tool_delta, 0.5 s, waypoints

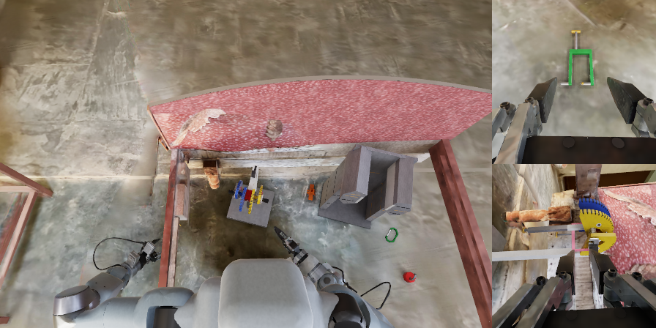R 125 1195 235, -66 1 75, -1 -100 1, 19. L -417 1496 222, 40 70 59, 82 0 -57, 59. Camera 1549, 0 91 40, 100 0 0

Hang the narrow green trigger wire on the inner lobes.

R500500500500500500501 L500502561500500502501
